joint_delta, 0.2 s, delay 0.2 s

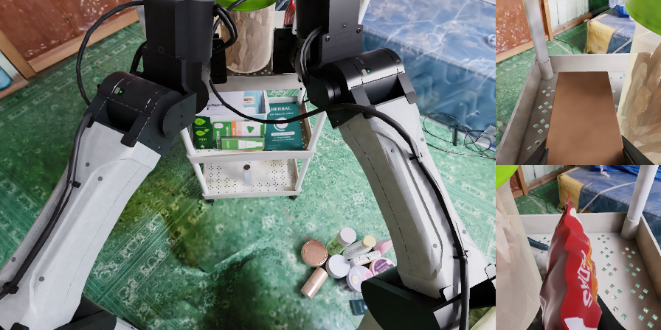R joints 23 108 131 -46 17 7, 496 -77 618, 93 6 -36, 7 -100 0, 17. L joints -26 99 117 -40 -31 -10, 466 99 622, 94 10 -31, 10 -99 -1, 40. Camera 54 -1 900, 52 1 -85, 2 -100 -1

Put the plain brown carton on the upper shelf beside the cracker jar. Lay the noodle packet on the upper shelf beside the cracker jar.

R499504477524494499494 L507505490517515500495
